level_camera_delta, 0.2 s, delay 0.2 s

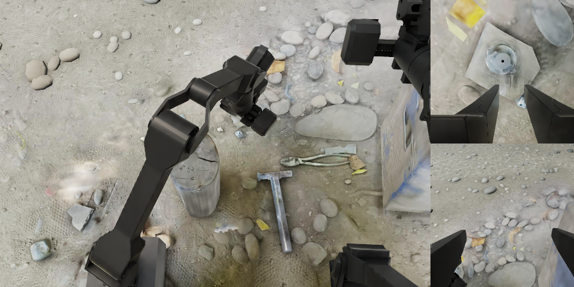R 279 497 391, 5 51 86, 100 -1 -6, 86. L 59 939 445, 5 100 6, 78 0 -62, 24. Camera 881, -1 93 36, 100 1 0

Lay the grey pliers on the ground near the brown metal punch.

R500500500500500500500 L500480501500500500524
